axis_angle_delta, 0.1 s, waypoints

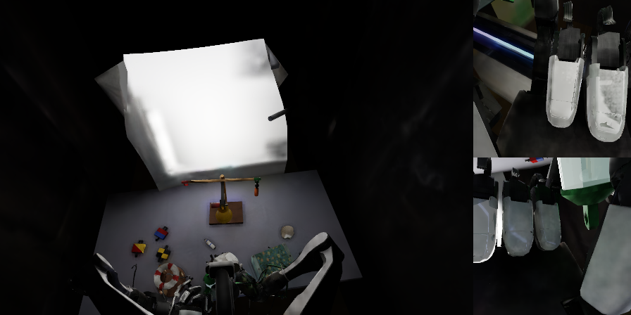R 235 73 62, -27 88 -39, -95 -30 -1, 46, tips 43 102 67, 45 31 75, 27 72 3, 40 72 -13, 54 69 -27. L 193 106 31, 59 -39 -71, -56 -83 0, 38, tips 30 -95 68, 27 -31 71, 28 -67 7, 43 -64 -4, 59 -60 -15. Camera -71 -33 1175, 65 -4 -76, -9 -100 -3

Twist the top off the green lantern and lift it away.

right position: 0.1 -0.2 -0.2; rotation: -0.78 0.39 -0.49 0.7; gripper: 2.6
left position: 0.0 -0.2 -0.4; rotation: -0.83 -0.26 -0.49 0.3; gripper: 3.6; thumb: 0.0 0.1 0.0; index: 0.0 -0.1 0.0
